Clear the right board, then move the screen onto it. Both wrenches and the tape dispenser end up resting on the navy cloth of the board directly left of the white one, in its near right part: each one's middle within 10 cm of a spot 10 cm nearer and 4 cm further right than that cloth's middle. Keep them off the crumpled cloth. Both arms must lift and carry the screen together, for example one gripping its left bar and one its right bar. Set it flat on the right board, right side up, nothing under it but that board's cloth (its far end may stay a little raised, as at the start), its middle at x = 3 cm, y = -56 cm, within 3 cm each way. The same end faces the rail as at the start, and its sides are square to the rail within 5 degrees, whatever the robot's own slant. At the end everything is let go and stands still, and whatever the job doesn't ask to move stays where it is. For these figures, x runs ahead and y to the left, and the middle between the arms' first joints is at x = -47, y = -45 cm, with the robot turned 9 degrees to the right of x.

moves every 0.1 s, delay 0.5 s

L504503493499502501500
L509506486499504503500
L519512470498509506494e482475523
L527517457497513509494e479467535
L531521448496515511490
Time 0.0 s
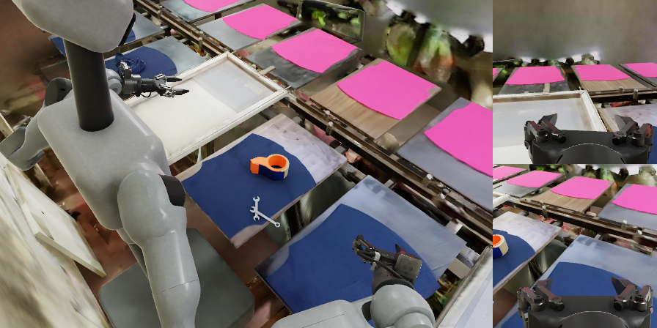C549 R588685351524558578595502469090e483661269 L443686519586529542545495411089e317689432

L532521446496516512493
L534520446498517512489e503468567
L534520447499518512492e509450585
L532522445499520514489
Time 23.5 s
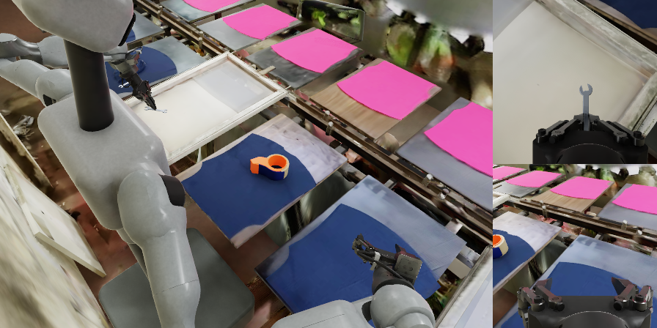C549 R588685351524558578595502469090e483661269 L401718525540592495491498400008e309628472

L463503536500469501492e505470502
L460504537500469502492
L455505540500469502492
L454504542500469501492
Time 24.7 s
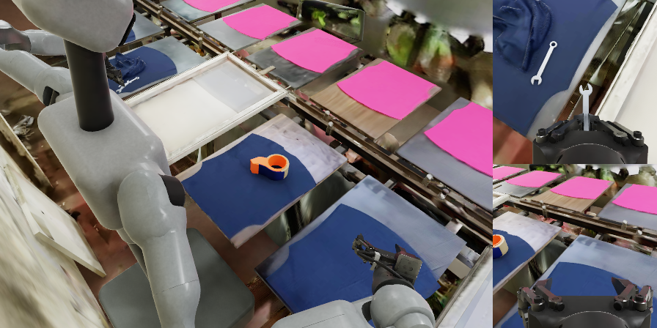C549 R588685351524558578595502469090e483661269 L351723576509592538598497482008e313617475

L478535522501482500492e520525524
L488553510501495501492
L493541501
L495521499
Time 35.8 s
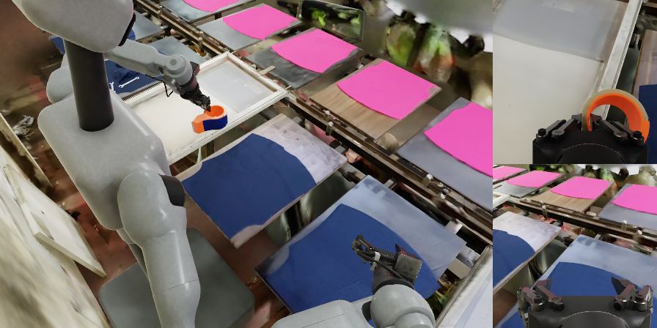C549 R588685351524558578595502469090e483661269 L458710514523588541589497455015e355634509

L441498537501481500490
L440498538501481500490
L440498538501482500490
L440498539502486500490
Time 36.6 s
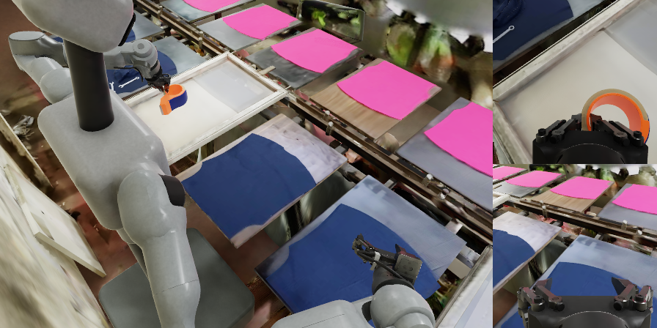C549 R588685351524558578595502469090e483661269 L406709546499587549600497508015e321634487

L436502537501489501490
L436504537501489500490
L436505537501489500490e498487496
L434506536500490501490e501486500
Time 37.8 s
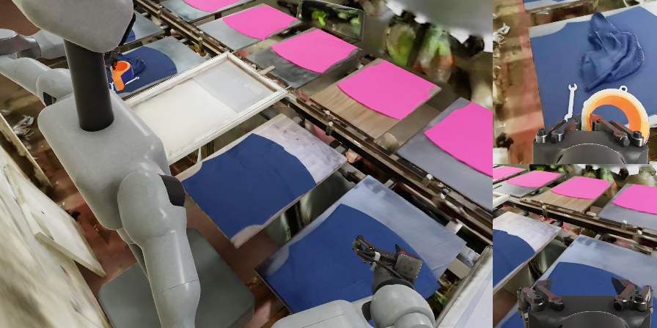C549 R588685351524558578595502469090e483661269 L337713590481586548590496543015e313627477

L449534524494491498490
L466539512494494499490
L478536501495496499490
L487524497496498500490
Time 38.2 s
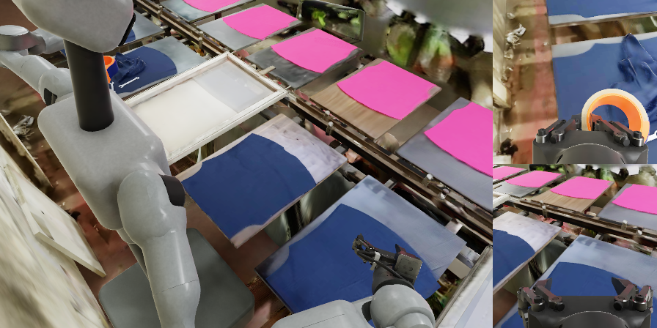C549 R588685351524558578595502469090e483661269 L311717607475586545584496554014e323632488

L491512498497500501490
L492505500
L492503499
L493501499498500501520
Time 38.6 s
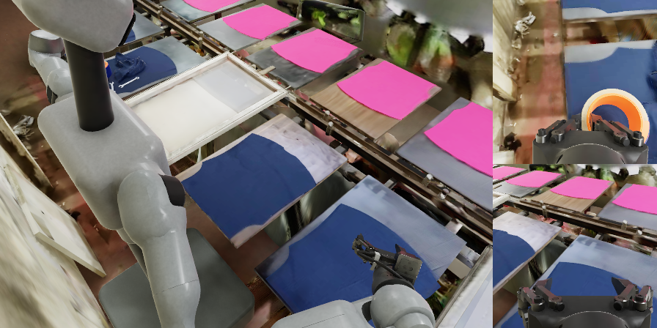C549 R588685351524558578595502469090e483661269 L303733612476589539581496559014e335639499

L494501498498500502520
L495500498498500502517
L498500500499500500505
L498500500e497503498
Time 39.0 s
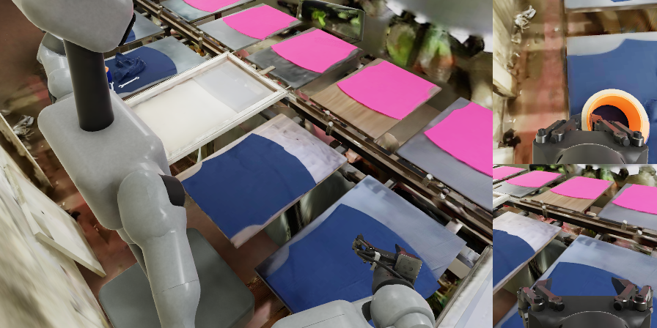C549 R588685351524558578595502469090e483661269 L302735612477589538581496559015e339640502

L497500499e496503497
Le496503497
Le496503497
Le496503497
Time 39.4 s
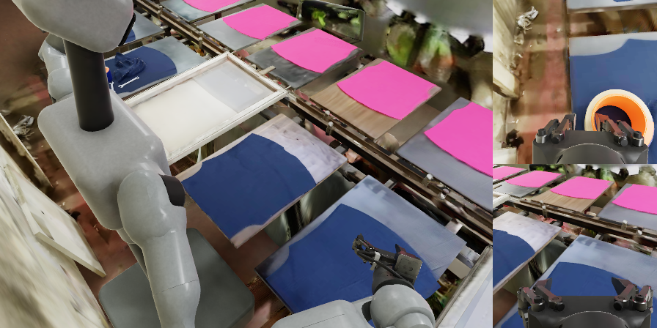C549 R588685351524558578595502469090e483661269 L301735612476589538581497559033e341640503

Le496503497
Le496503497
R496502508500501501500 L500493500
R491504515499501502500 L500487500
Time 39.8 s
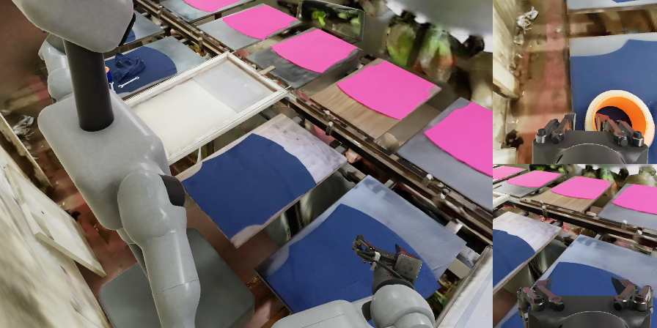C549 R588685351524558578595502469090e483661269 L300735611475589538581498559033e341639503

R479507533498502503500 L503478500
R472510546498504504500e492495495 L507471501
R463512557498502505500e495463487 L518468504500502499500e479489486
R461518556496502507500 L524468505500504498500e482489488
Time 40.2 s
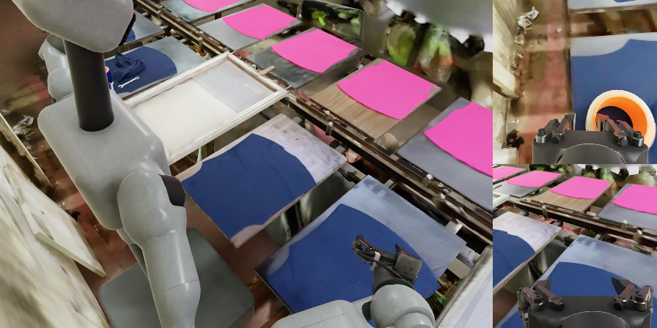C549 R587686353524559577595503468090e483661269 L301733612475589538581498559033e339637502

R458523556494502508500 L540474509500509496500
R458522557495502508500 L543476508498513499500e521454509
R457521558495502508495 L548481509498514501507e522462510
R458519558496502508495 L547487509499514502507e518476507
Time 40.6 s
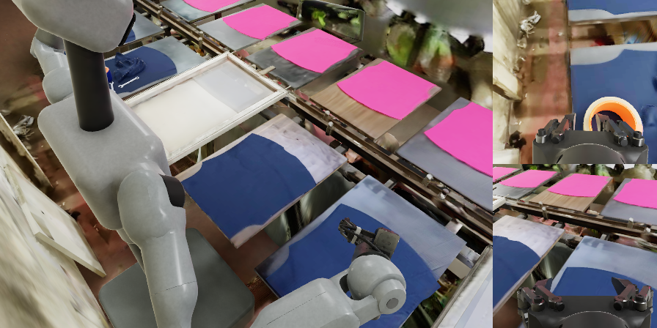C549 R579687369527559576592508462090e482657268 L302723612472588538581500559033e337632501

R457517560497501508495 L547498507499512501507
R459515561497502507500 L547505506499510500500
R459515562497502507500 L551502508500510500505e512499506
R458513563498501508500 L551502507499510500500e512500506
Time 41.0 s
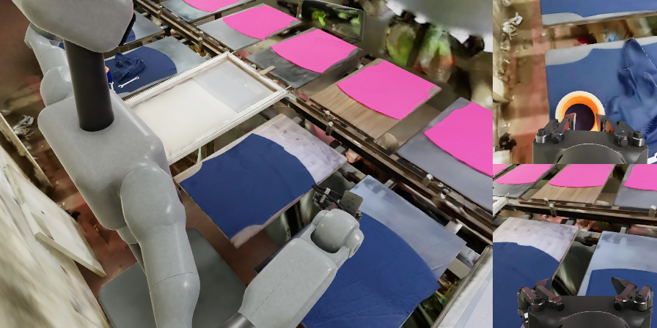C549 R565694392526566571587515454089e489641268 L320715616482589541588496547035e339623501

R458514562498501508500 L552502505499511499505
R458515561498501508500 L551501504500512500500e514498506
R457516561498501508495 L547503500499515501505e514494504
R459516560498501508495 L548502499499519500500
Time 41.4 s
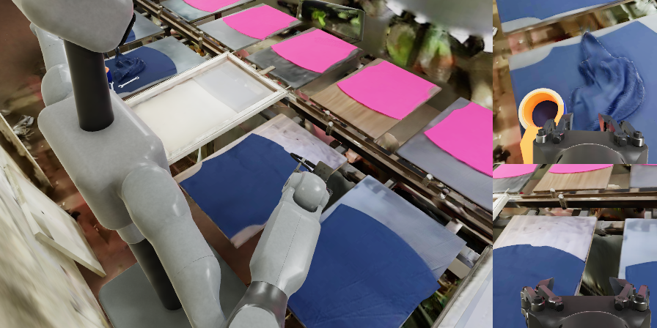C549 R551700415523571566581523447084e507636279 L339714620487589543595498532043e346617504

R459516560499501508494 L541501497500521501505
R460515560499502508500 L538504493499522501500
R460515560499501507500 L541504492499522500505
R460514561500500506500 L543503492500522500500
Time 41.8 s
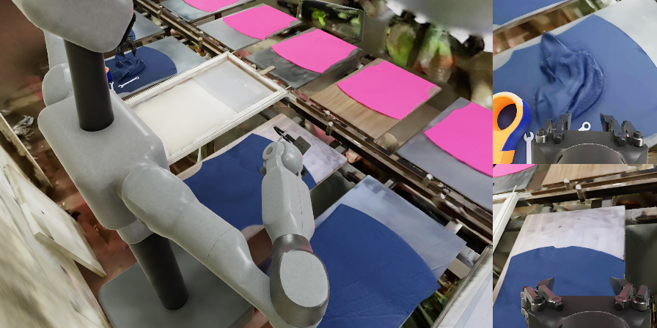C549 R537705439518575564574532441083e527633301 L361714621497590544599496514048e352615507

R459515559500501506500 L542506489500522501505
R457515558500501506500 L543506487499523501500
R454515557500501506500 L542509485499523500505
R454516556500501506500 L538511485500522500500
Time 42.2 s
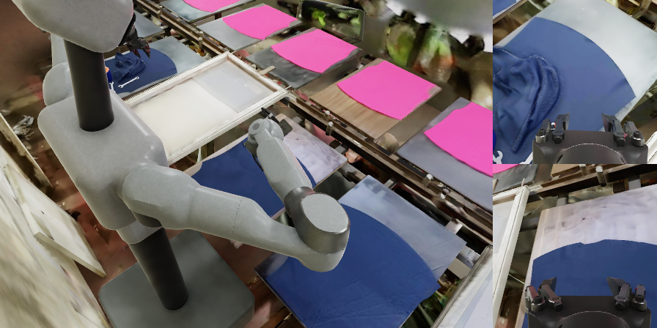C549 R521711466512577563566541437077e539634333 L381714619513589543597497477054e360611508

R451516553500501506494 L532513484499519501500
R451516550500501506494e479531557 L529512484499517501500
R454514541501501505495e479532545 L523510488500514501500e505506502
R459514534501502505500 L519509489500512500500e503506502
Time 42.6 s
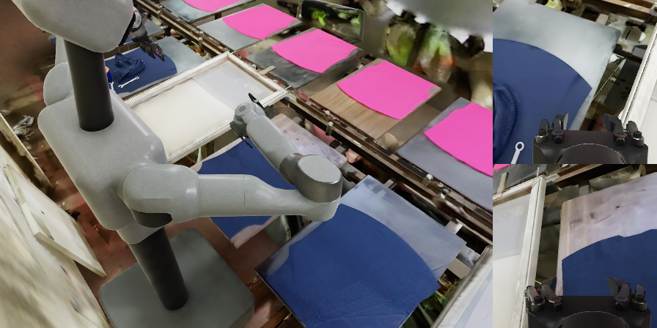C549 R506717488508577563560547435077e539639360 L400716614526589536584497445059e366611510

R471510522500500504500 L516507491500509499500
R481505514 L508506494500506500500
R492502506e495511505 L504504496
R496501502e497510501 L500503499
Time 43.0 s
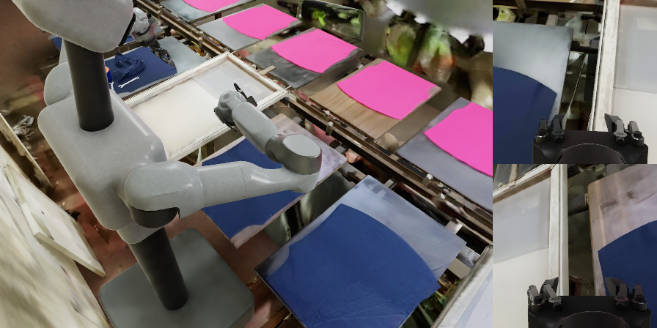C549 R492722505504577564555551434071e534646378 L410720609531590529570499429060e370611511

R498501500
hold
hold
hold
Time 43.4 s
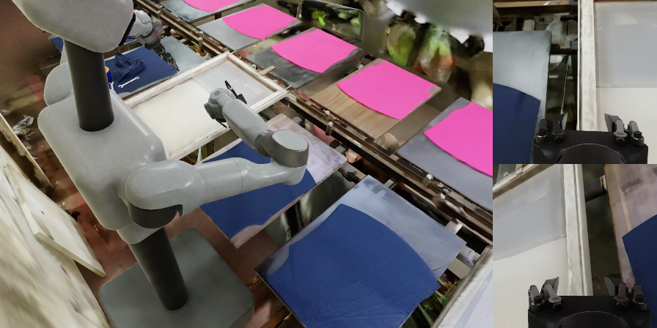C549 R484724512502577564554553434070e530651386 L414722606535590526563498422060e371613511

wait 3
R501509508 L505510502
R503518515 L510520505
R503527520 L513529508
R502531523 L513532511500499501500
R501525519e486517513 L509526509
R499518513e489514508 L505518507
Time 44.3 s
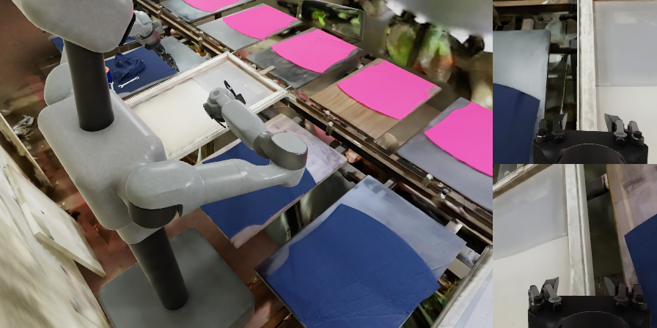C549 R484725513502577564553553434070e528654388 L415723607536590526563498422060e374615512

R498510508 L502510506
R498506505 L501506503
R499502503500500500460 L500502502500500500460
R499501501500500500460 L500500501500500500460
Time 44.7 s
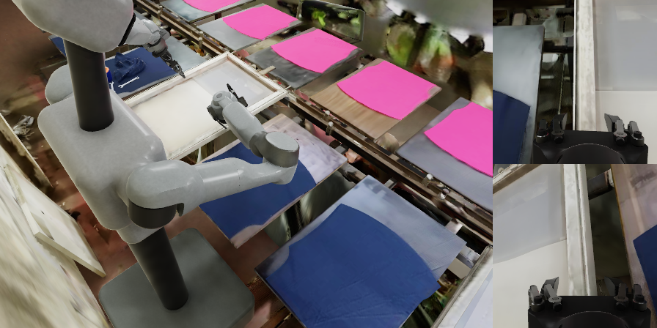C549 R486736521502577564554553434070e524658392 L421735609535590526563497422060e381625514

R499500500500500500460 L500500501500499500460
R499500500501500501460 L500500500500500500464
R499500500501500501460 L500500500500500500464
R500500500500500500460 L500500500500500500464
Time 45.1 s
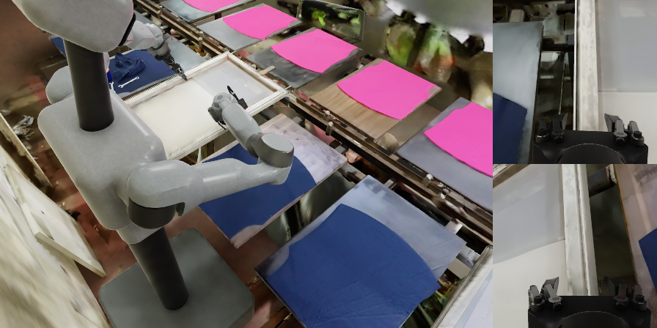C549 R485738524502577563553553434059e522661394 L422738611535590526563498422049e384630515

R500496500 L500496500
R499492500 L500492500
R500481501 L501482500
R501470503 L501471502
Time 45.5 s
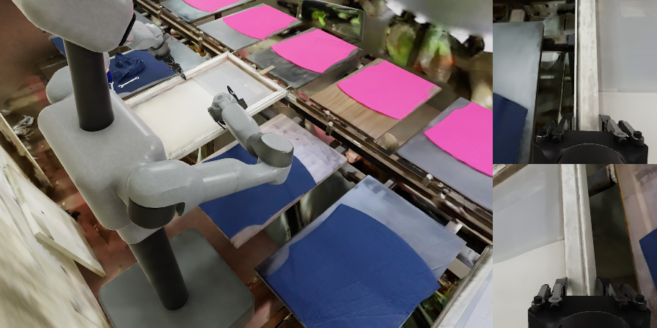C549 R485739524502577564553553434044e522661394 L421738611535590526563498423037e384630515

R503462505 L504464504
R504461505 L504463503
R503469504e504494497 L503472503
R503477504e502499497 L503480503
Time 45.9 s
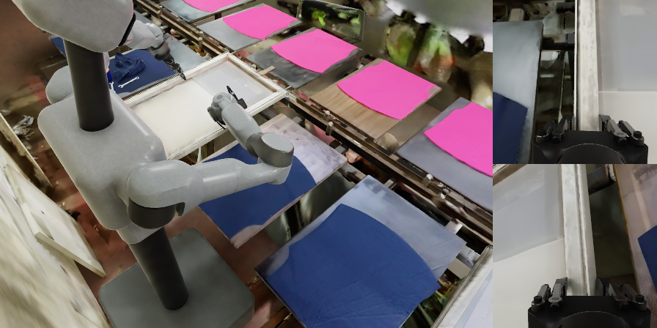C549 R484736522502578562553552433044e522659394 L420735610533591525563498423037e383626514

R501487504 L501489502
R501492504 L501493502
R502493503 L501495502
R502493504 L501496502
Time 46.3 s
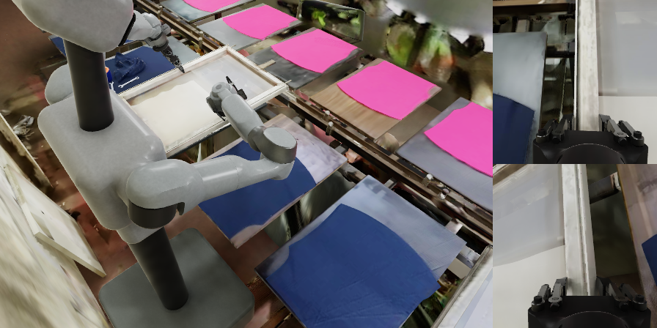C549 R485726523502578562553552433044e523656394 L421725610534590526563498423037e381620514

R502493504 L501495502
R502494503 L501496502
R501495503 L501498501
R501497502
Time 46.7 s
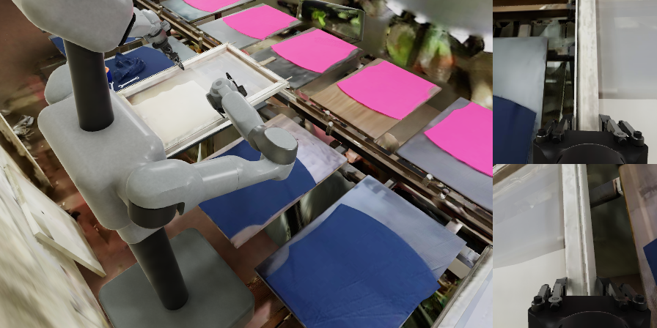C549 R485724523502578562553552433044e524656394 L421723610534590526563498423037e380618513

R501497502
R501497502
R501498501
hold
hold
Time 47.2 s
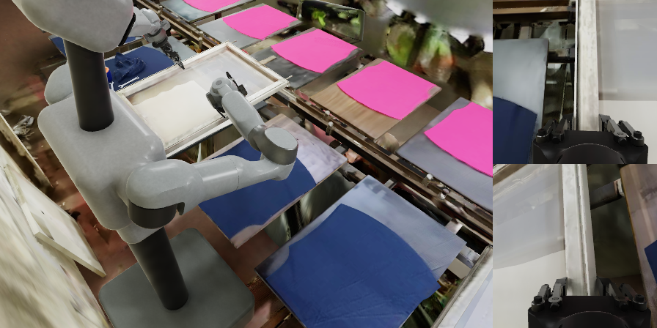C549 R485723523502578563553553434044e524656394 L421722611535590526563498423037e380617513

R503499496 L503500495
R506499491 L506500490
R513500479 L513501478
R519500470 L518502468
R528501459 L526502456
R532502452499499501490 L530501449
R534502448 L532502445
R534503448 L533502445498500500490
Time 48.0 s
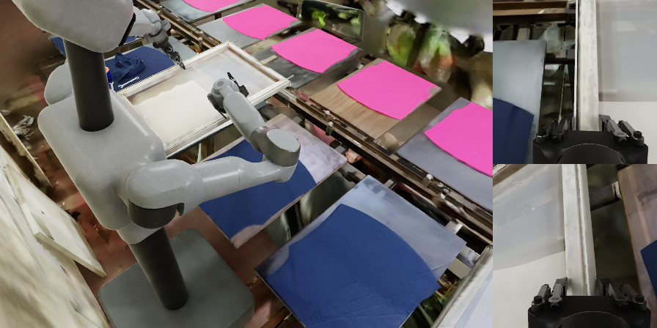C549 R488722518502577564553553434044e528655387 L425721606535590527564499423037e376612511

R534503448 L532502445
R534503447 L533501445
R533504447 L534499446
R533505447 L534499446
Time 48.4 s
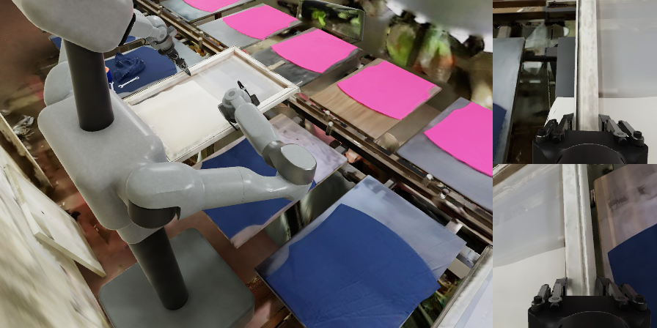C549 R498722503500577564554553435044e534654371 L434721590534590528564499423037e371604509

R533506446 L533500445
R533506446 L533501445499501501490
R533506446498500501490 L533501445
R532507446 L533501445
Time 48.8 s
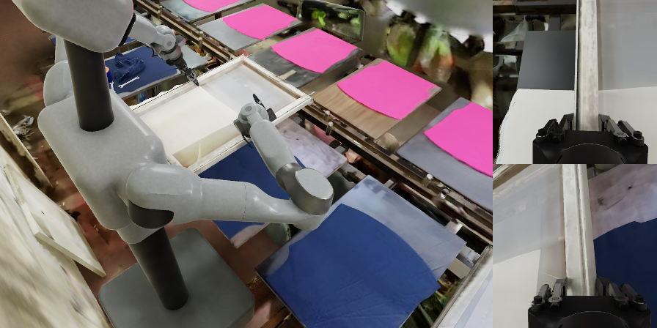C549 R513721481500577564554554435044e539651346 L448722567534590527565498424037e370598506

R531507446 L532502445
R531507445 L532502445498501500490e517502503
R531508445 L532502445e518506504
R530508445498501502490 L533502445
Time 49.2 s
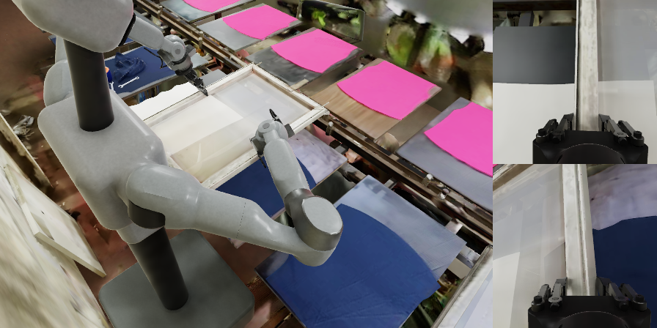C549 R525721464500577564555554436044e537647326 L459722550533590527566499425037e374595505

R530510445498501502490 L533503446
R530512446 L532504446
R522530457498501502490 L524522457e527526509
R515547467498501502490 L518538468e523541514
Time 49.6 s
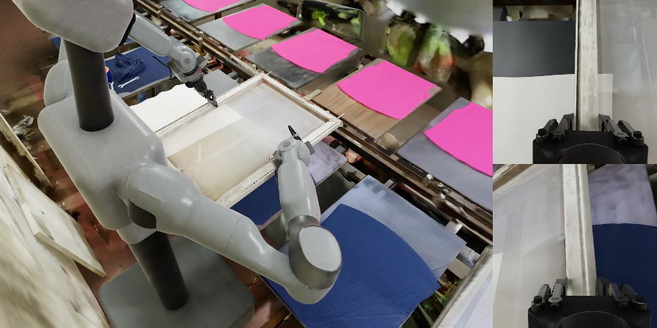C549 R539721442499577564555553436044e530642305 L472723527532591526567498426037e384594505

R503547480497501503490 L506540481
R498538490497501502490 L502530491
R497525497e506499508 L501517498
R495518496e504497506 L500510497e500514504
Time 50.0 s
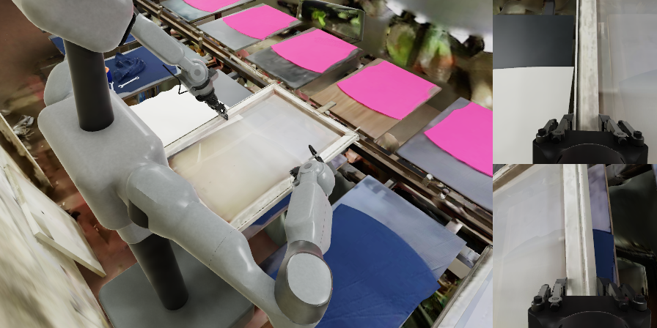C549 R550724426500577564556554437044e524640295 L483726511534590527566498425037e394597506

R497511496 L501505497e497512504
R497509496 L501503497
R497509496 L501502497
R496508496 L500501497
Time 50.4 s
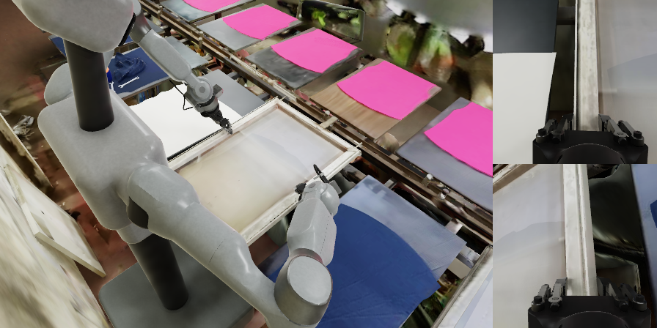C549 R551738422499577563555553436044e524640295 L484739507533591526566498425037e399608510

R496508496 L500500497
R496508495 L500500496
R496508495 L500500496
R496507496 L500500496
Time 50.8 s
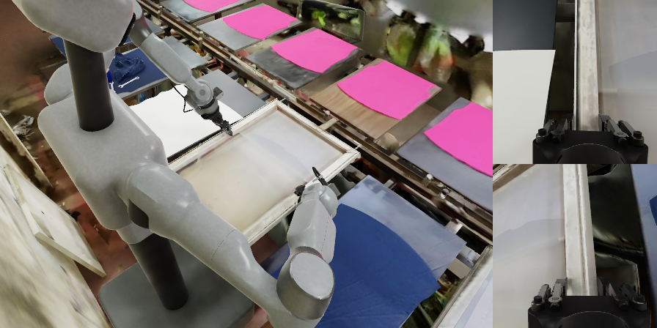C549 R552739422499577563555553436044e525640296 L485740507533591526566497425037e399610510

R497505497 L501500497
R498504497 L501500498
R498503498 L501500498
R498503498 L500500498
R498502498
R498502499500500501522 L500501498500500501526
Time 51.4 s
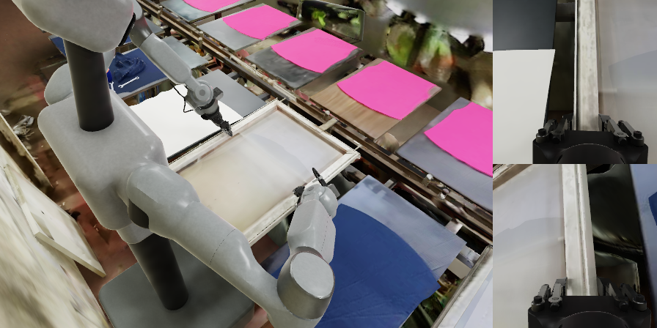C549 R551739422499578563555553435044e525640296 L484740507533591526566498425037e399610510

R499502499500500501522 L500501498500500501526
R499501499500500500519 L500501499500500500522
R501498500500500500506 L495503504500499501506
L495503504
R502498501 L498502503
R503499501 L499501502
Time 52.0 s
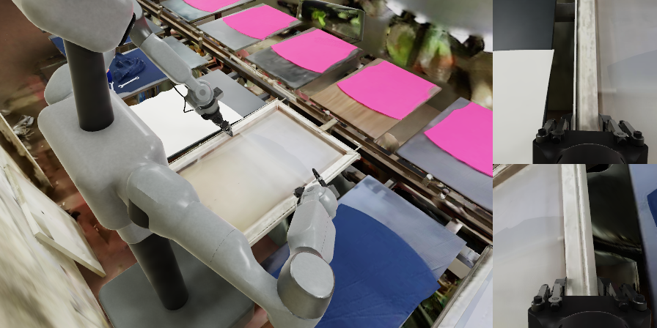C549 R551741421498578562554553435062e525640296 L486739506534591525565497424058e399610510

R502493496501501498500 L496494499
R501487492502502497500 L494487497
R501474482504504495500 L491470492
R502463474506506493500 L488457489
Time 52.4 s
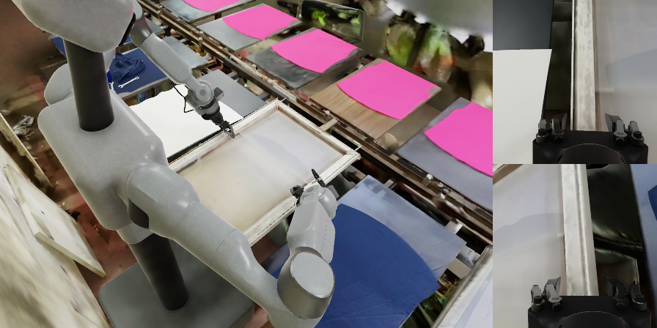C549 R550741421498578562554553435065e525640296 L485740506533591525566497425061e399610510

R502459478506506493500 L493455491e465492500
R501460486505506494500 L497459494e467499501
R501471494504504495500 L501471496
R500481498503502497500 L503480498
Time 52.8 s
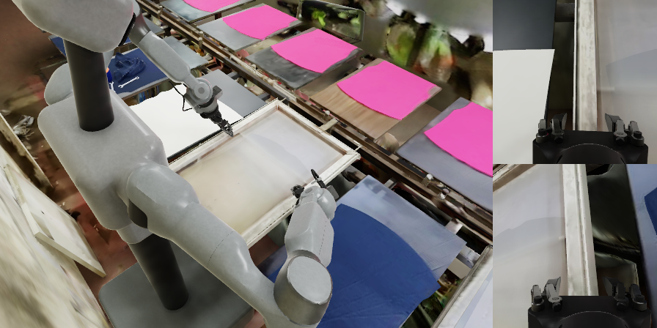C549 R551735419503576565555553435065e520638291 L482734505532591526566498425061e395608510

R499492499 L501491499
R499497500 L502495500e497504501
L501498500e497505502
hold
